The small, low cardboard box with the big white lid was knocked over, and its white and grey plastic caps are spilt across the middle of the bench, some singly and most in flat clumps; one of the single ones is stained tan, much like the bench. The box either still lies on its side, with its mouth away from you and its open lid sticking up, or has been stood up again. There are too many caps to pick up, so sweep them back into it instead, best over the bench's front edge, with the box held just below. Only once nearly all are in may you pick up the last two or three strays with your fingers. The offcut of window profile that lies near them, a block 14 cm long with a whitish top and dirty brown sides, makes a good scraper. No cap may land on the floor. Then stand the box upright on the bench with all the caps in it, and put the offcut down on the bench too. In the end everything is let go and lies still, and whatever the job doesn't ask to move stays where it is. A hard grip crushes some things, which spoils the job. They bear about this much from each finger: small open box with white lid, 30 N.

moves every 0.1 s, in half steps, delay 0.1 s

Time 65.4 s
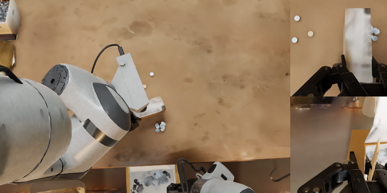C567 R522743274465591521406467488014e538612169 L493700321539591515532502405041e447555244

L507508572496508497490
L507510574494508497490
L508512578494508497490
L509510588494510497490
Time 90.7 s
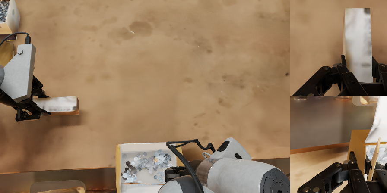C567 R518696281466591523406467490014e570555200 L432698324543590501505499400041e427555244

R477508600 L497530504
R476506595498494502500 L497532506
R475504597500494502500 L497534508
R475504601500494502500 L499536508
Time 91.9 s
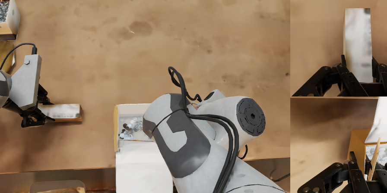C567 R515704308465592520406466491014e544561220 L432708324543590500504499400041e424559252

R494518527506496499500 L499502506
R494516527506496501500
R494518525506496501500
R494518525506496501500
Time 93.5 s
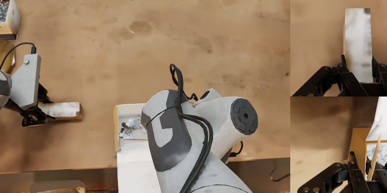C567 R514709312465591522406467488014e536567220 L431709325543590502505500400041e424559252

hold
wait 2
R501500496500500500522 L500498500500500500527
R501500496500500500522 L500498500500500500527
R501500496500500500520 L500498500500500500527
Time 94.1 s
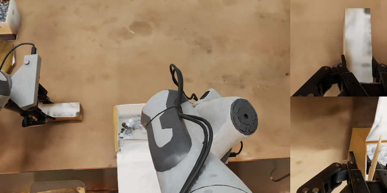C567 R514709312465591522406467488025e536567220 L431709324543590502505500400048e424559252

R502498498500500500511 L500498500500500500519
L500498500500500500509
hold
hold
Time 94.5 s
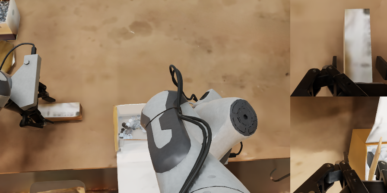C567 R514709312465591522406467488037e536567220 L431709324543590502505500400068e424559252

hold
hold
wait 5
R509480491 L498484500
R516462488 L496466499
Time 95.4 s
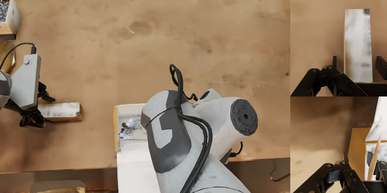C567 R514708312465591522406467487037e537567219 L431709324543590502505500400068e424559251

R525436480 L494442497
R530418472 L491422493
R534408463494504501500 L488410488
R535410455491504505500 L484404483494498501500
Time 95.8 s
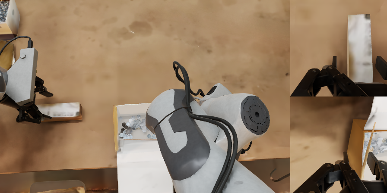C567 R519696313466591525406469485037e547560217 L431700327543590504504503400068e426556246

R552432465489504504500e617454459 L485408480494498501500
R569446482490504500500e568486437 L487416480494498501500
R573454501494504497500 L489430478494498501500
R576456520 L491456480492498501500
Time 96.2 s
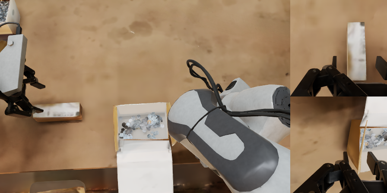C567 R527688309464591520407466487037e563553214 L429687327543590505505503400068e428552238

R578456530 L491478480492498501500
R578458532 L492496483492500501500
R561466525 L492502483492500501500
R553472524 L492504485492500501500
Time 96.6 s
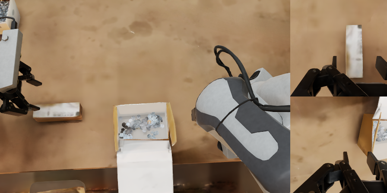C567 R537683313464591521407466488037e564553208 L429684326543590505505503400068e429551235

R547476523 L492502487492500499500
R545478525 L493502491
R543478525 L495500495
R539482522
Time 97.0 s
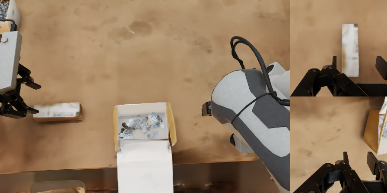C567 R543681314464591521407466488037e564554207 L428685324543590502505500400068e429551235

R533484521 L499498504
R532484519 L501498506
R530486519 L501498506
R530484519 L501500506
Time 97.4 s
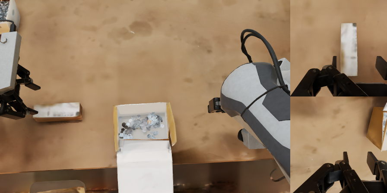C567 R546679316464591521407466489037e564554207 L428684324543590501505499400068e429551235

R528486518 L501500504
R522486515
R516488515
R512490512
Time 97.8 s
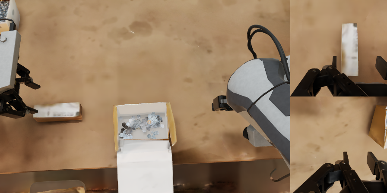C567 R548679317464591521407466489037e563554207 L428684324543590502505500400068e429551235

R510490512
R510490512
R512490512
R508492511
R504492511
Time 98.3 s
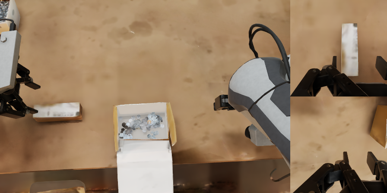C567 R549678317465591521406467488037e563554206 L428684324543590502505499400068e429551235

R499496508
R497498504
R496502501
R496502499
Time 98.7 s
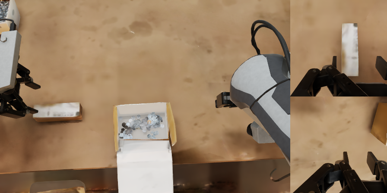C567 R550677318465591522406467488037e562555206 L428684324543590501505499400068e429551235

R498504500
hold
hold
hold
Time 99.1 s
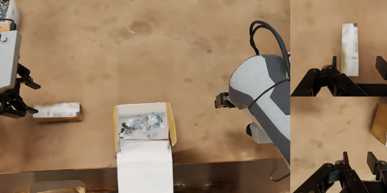C567 R550677318465591521406468488037e562555206 L428684324543590501505499400068e429551235

hold
hold
hold
hold
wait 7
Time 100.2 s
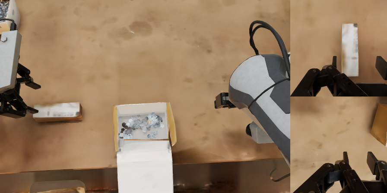C567 R549678318465591521406467488037e562555207 L428684324543590501505499400068e429551235

done
